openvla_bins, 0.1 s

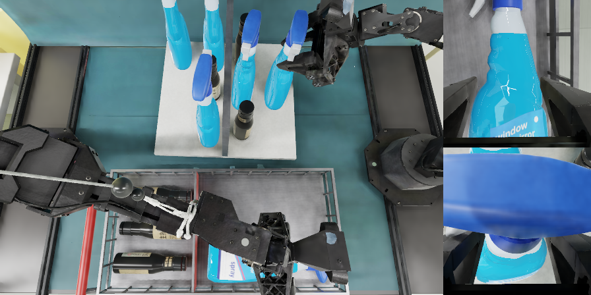R 135 -195 528, -73 -3 68, 21 -96 18, 45. L 124 234 531, 37 46 81, -4 88 -48, 54. Camera 688, 0 -28 -96

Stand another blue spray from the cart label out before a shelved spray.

128 128 128 128 128 128 3 128 128 128 128 128 128 216
